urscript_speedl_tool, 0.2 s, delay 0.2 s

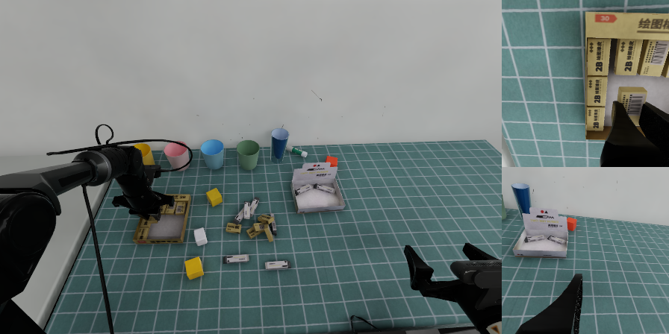R 363 426 164, 7 35 93, 99 -15 -2, 100. L -264 551 312, 0 100 1, 100 0 2, 20. Camera 603, 1 75 66, 100 -1 0

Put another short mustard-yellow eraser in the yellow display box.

speedl(in_tool([0.000, 0.000, 0.000, 0.00, 0.00, 0.00]), a=5) # right
rq_move(0) # right
speedl(in_tool([-0.002, 0.003, 0.031, -0.03, 0.03, -0.04]), a=5) # left
rq_move(218) # left
